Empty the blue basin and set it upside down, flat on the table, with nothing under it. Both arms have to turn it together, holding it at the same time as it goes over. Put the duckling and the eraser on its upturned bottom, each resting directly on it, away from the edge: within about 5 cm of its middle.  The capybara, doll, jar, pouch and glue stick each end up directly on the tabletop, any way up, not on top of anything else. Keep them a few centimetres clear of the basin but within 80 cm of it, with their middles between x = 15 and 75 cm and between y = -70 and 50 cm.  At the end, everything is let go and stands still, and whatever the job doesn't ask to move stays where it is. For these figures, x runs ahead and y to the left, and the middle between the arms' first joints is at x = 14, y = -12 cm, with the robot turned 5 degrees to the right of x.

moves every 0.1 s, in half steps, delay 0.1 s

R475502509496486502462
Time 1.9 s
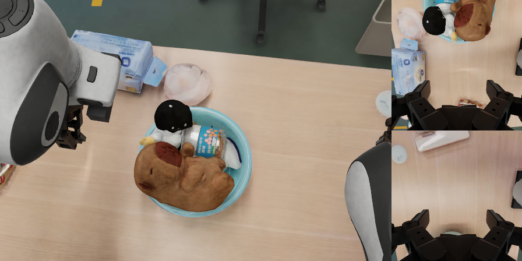C575 R579676283502600499486499401085e559592168 L457675309501600502483502401085e435592191

R451506515490474503462
R432506523488468505466
R436506525489466507474
R438504522489468509483
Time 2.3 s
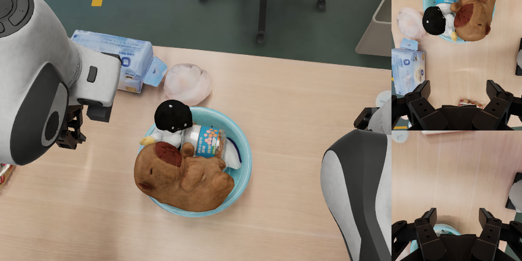C575 R567678287500600492509493401055e562589174 L457675309501600502483502401085e435592191

R436506521489468507492
R434506525489466507500
R436506523489466509500
R438504522489468511500
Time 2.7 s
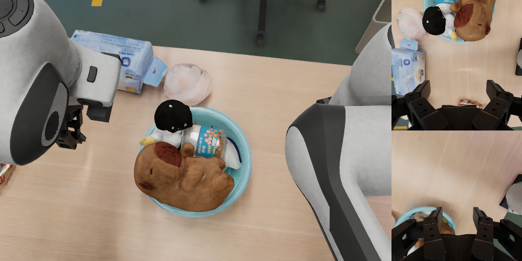C575 R554679291497599484534486407047e564586185 L457675309501600502483502401085e435592191

R438504522489468511500
R434504521491466511500
R434506523491468511500
R436506523491468513500
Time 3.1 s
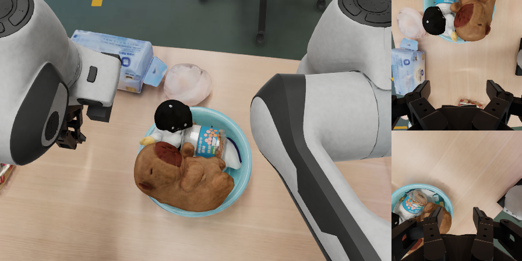C575 R540681295494597477557484419047e564584197 L457675309501600502483502401085e435592191

R438506522489468513500
R436504525489468513500
R434504523491468513500
R438504522493472513500
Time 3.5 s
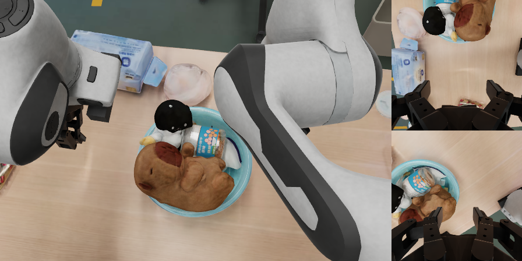C575 R527682299492595468576486436047e562584209 L457675309501600502483502401085e435592191

R442506520493476513500
R446508518493476513500
R447512515493476513500
R455514509493476513500
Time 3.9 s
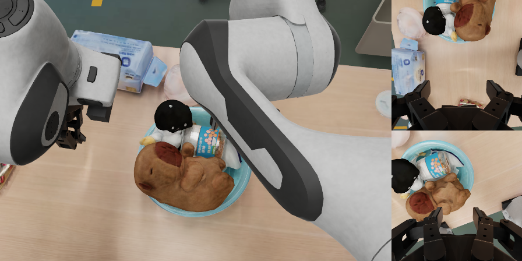C575 R515684303489592463587491452047e559585219 L457675309501600502483502401085e435592191

R458516506493474515500
R476510504495486509500
R482514500495486509500
R483516496495480513500
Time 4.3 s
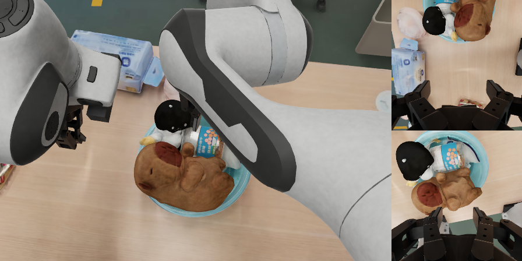C575 R509687303488590458594496465047e557587225 L457675309501600502483502401085e435592191

R483516496497484510500
R490516497497488508500
R496512496499488508500
R495516492497490508500
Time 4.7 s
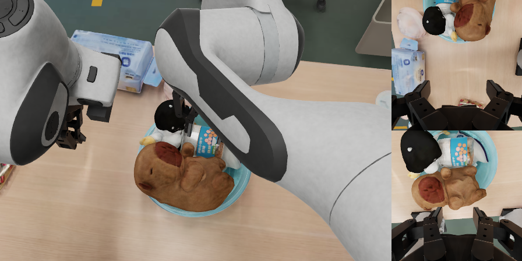C575 R506690302486588454597503476047e556588228 L457675309501600502483502401085e435592191

R498514496498492504500
R498512496498494504500
R498512496498494504500
R497514494498494504500
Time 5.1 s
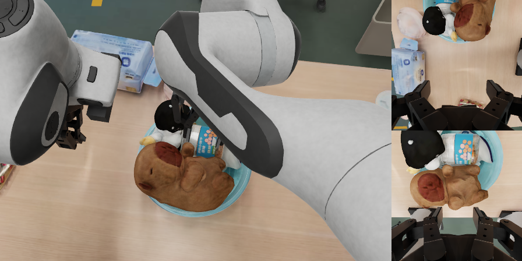C575 R506692300486587452598506481047e555588229 L457675309501600502483502401085e435592191

R498510496
R498504500
hold
hold
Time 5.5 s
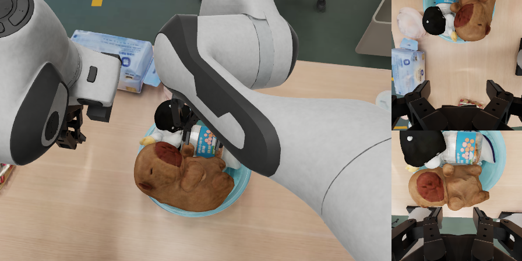C575 R506693300486587452598506483047e555588229 L457675309501600502483502401085e435592191

hold
R497518490
R494536481500504502500
R491546473
R494542477502504500500
R492530481
